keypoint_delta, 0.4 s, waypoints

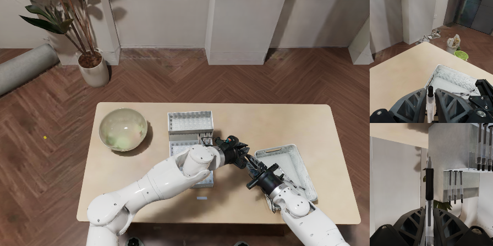R 238 1087 473, -57 13 81, -82 0 -58, 9. L 229 1030 482, 75 49 44, 57 -15 -81, 9. Camera 1300, 0 87 50, 100 0 0

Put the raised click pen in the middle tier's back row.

R510498488511500506490500492 L498500501495501507505498492
